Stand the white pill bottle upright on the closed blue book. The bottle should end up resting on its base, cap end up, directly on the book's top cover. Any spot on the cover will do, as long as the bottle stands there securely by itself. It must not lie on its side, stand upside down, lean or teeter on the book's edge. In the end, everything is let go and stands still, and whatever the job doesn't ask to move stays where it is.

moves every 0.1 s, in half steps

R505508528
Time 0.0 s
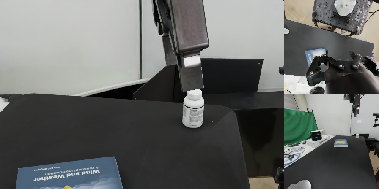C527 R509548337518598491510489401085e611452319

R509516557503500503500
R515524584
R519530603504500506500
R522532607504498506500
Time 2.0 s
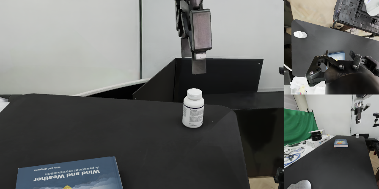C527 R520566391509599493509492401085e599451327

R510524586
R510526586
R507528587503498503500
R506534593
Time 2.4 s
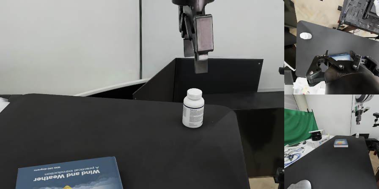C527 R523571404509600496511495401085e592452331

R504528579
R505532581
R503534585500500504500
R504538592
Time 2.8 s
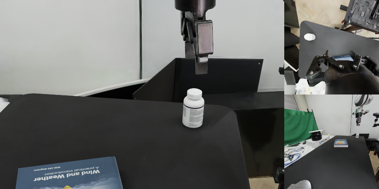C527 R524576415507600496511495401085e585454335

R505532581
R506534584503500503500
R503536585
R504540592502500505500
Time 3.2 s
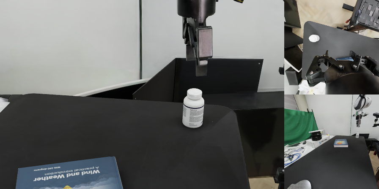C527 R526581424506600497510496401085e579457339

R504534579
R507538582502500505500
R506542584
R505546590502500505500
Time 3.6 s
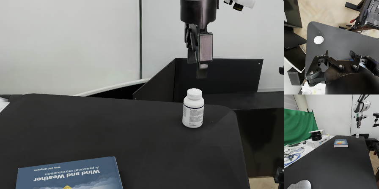C527 R529588436504600498510497401085e571462346

R503538576
R502544578502498505500
R499548581502498505500
R500552583502498505500
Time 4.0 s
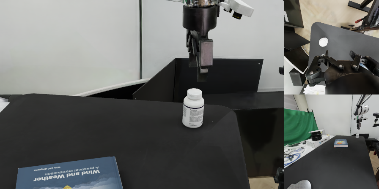C527 R531595446503600498510498401085e566467352

R499544574
R497542569502500505500
R495536559502500505500
R494532552501500507500
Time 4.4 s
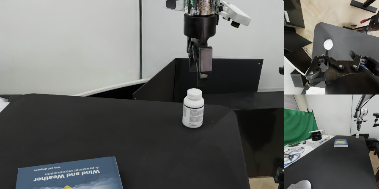C527 R532601454503600499510499400085e562473359

R495526546502498505500
R493520541502498505500
R492516536502498505500
R490514531501498507500
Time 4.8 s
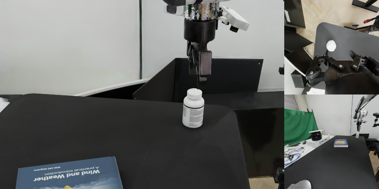C527 R533605459503600500510499401085e561477362

R491512529501500507500
R494512528502500505500
R494512528
R493508525
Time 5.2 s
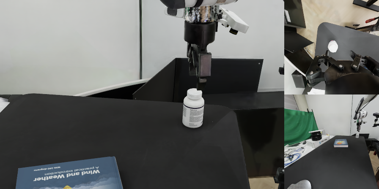C527 R533607461502600500510500400085e561479364

R491506520
R491502516
R492500514499498506500
R492498512499498506500
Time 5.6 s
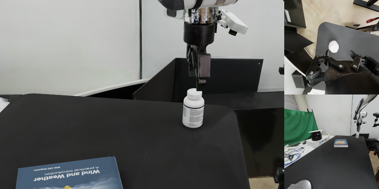C527 R533608462502600500510500400085e560480365

R492498512499498506500
R495498511
R496500505
R497500501
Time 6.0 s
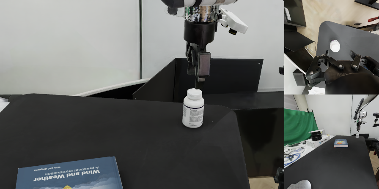C527 R532607463500600500511500401085e561480366

hold
hold
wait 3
R502528505
R504552511
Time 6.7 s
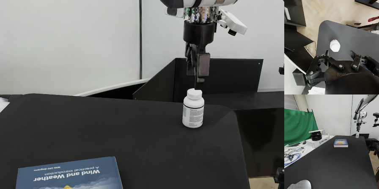C527 R532608463499600500511500401085e561481366

R506570516
R506570520
R504564521
R501550518
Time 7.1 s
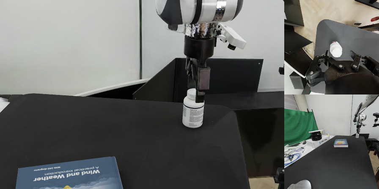C527 R533618464500600498511498401085e559486370

R498538514
R497528512
R498522510
R498516510
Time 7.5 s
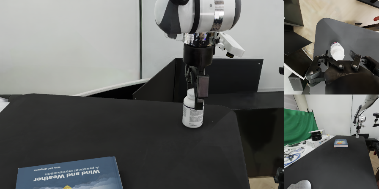C527 R533623465500600498511498401085e558490372

R499516508
R499518508
R499520508
R499516508
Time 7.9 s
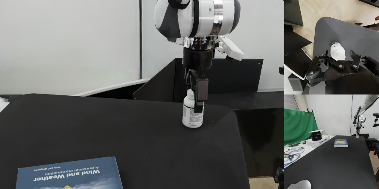C527 R533625465500600498511498401085e558491373

R500512509
R500506509
R499502508
R499500508
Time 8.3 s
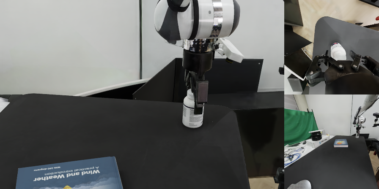C527 R533626465500600498511498401085e558492374

R499500508
R500500504
hold
hold
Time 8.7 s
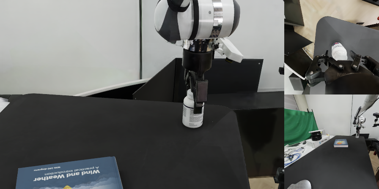C527 R533626466500600500511500401085e558492374

hold
hold
hold
R501500498500500500460
R501500498500500500460
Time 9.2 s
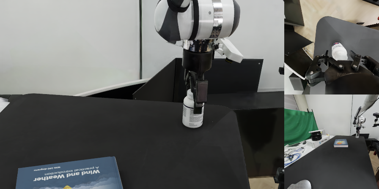C527 R533626466499600500511500401077e558492374

R501500498500500500460
R501500498500500500460
R501500498500500500460
R501500498500500500460
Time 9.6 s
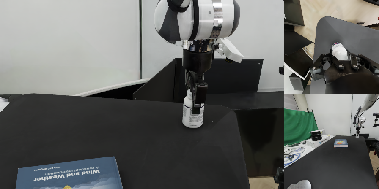C527 R533626466499600500511500401057e558492374

R501500498500500500460
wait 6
R502474496
R502448496
R489410480
R477376463
R465380436
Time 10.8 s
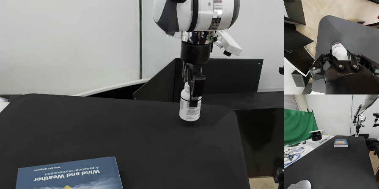C527 R530621467498600501511501401057e558489372

R461396412
R460422399497504492490
R480450418497504492490
R482464424498504490490
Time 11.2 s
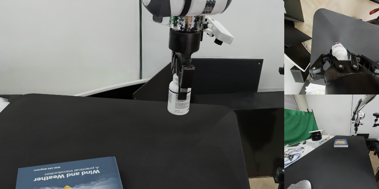C527 R521610456496600500512501401057e559480363

R480468427500504491490
R473466424501504492490
R481466441502504495490
R476464436502504495490
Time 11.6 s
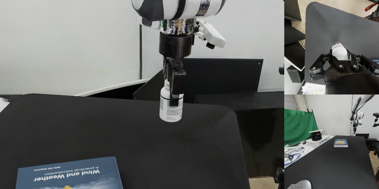C527 R516610446497600499512499401057e557477359

R473464433502504495490
R466464425502504495490
R476466441502504495490
R473468437502504495490
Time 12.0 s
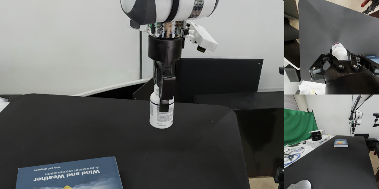C527 R509609437498600498512499401057e557474354

R472468435504504495490
R465468427504504495490
R474470440504504495490
R472470437504504495490
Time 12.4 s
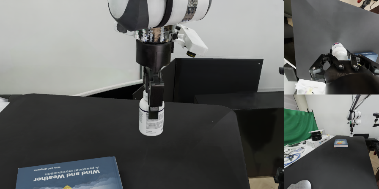C527 R502608427498600499512499401057e556472349

R469470433503504497490
R463472426
R474472442
R470472440
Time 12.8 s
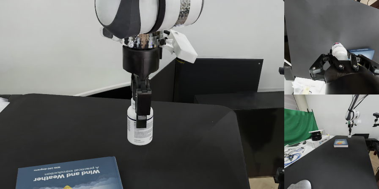C527 R496608417498600499512499401057e555471345

R467472437
R460472427
R471472443
R468474439
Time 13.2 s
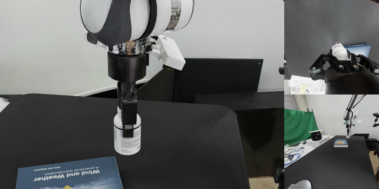C527 R489607408498600499512499401057e554470341

R466476439
R460476429503504497490
R470476445
R469476442
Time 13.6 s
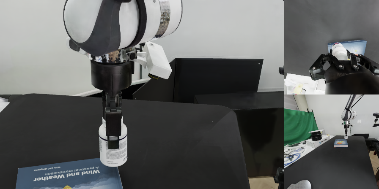C527 R482608399498600498512499401057e552470338

R465478440503504497490
R460480434503504497490
R468478448503504497490
R465482447505502498490
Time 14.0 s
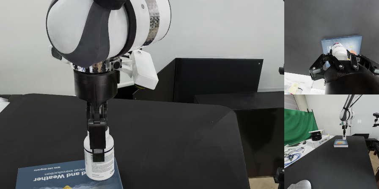C527 R476608389499600498512498401057e551470335

R462486448505502498490
R460490447506504496490
R463492455506504496490
R468502468506504496490
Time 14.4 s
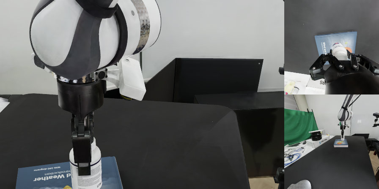C527 R471608380498600498512498401057e550470332

R475512482506504496490
R479518493506504496490
R481520498506504496490
R482520505506504496490
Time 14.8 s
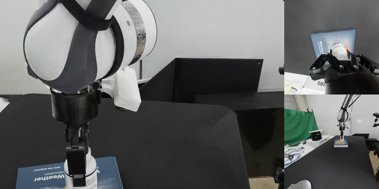C527 R470611376499600498512498401057e549471331

R481516507505504498490
R482514510505504498490
R482510510505504498490
R482510510505504498490
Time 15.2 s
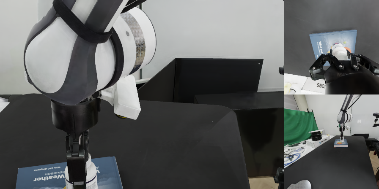C527 R470614376499600499513499401057e547473331

R482512510503504499490
R482508510503506499490
R482502510503506499490
R482500510503506499490
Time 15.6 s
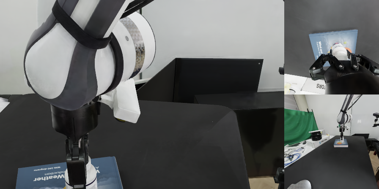C527 R470615376499600499513499401057e546474331

R482500510503506499490
R482500510503506499490
R482500510503506499490
R485500509
R490500507
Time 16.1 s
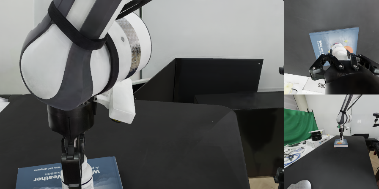C527 R468615377499600500510500401057e545474331

R498500504
R504500502
R506500501
R507500499
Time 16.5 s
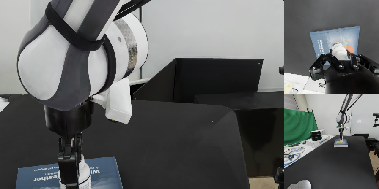C527 R467615377499600500510500400057e545475331

R507500499
R506500501
R506500501
R506500501
R506500501
R506500501
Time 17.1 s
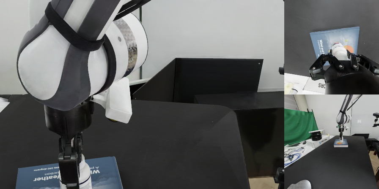C527 R467615377499600500510500401057e545475331

R506500501500500500528
R504500500500500500528
R504500500500500500528
R502498501500500500522
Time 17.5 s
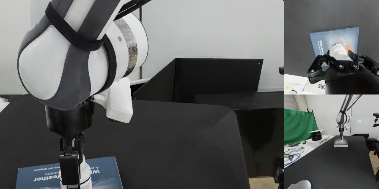C527 R468616377500600500510500400080e545475331

R500498500502500501511
hold
hold
hold
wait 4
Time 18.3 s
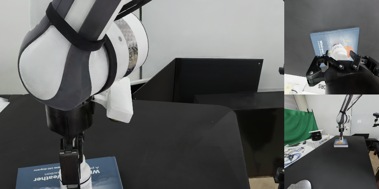C527 R468616377500600500510500400085e545475331

R498468499
R500438500
R501390498
R504352495
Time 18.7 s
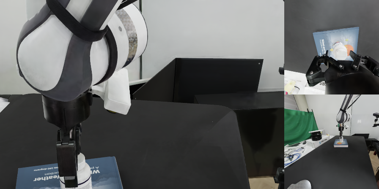C527 R467612379500600502510502401085e546473330

R509374491
R509412489
R514458489
R515490491
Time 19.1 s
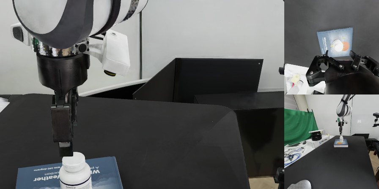C527 R467596378499600502510502400085e555466329

R512502492
R507500494
R504496495
R501494498
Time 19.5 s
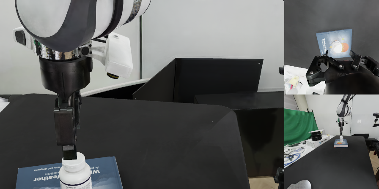C527 R468597377500600501510501400085e555466329

R500494500
R500492500
R498492499
R497492501
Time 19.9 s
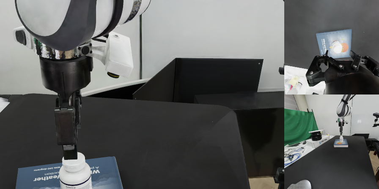C527 R468596377500600501510501400085e555466329

R497494501
hold
hold
hold
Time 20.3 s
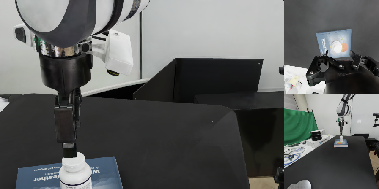C527 R468596377500600501510501400085e555466329

hold
hold
hold
hold
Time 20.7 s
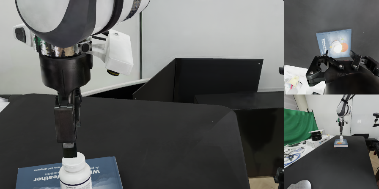C527 R468596377500600501510501400085e555466329

hold
hold
hold
hold
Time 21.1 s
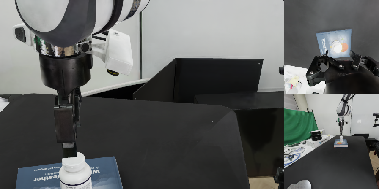C527 R468596377500600501510501400085e555466329

hold
hold
hold
hold
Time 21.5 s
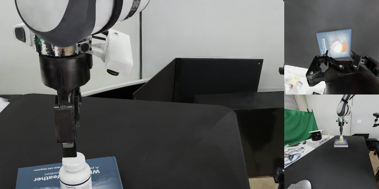C527 R468596377500600501510501400085e555466329

done
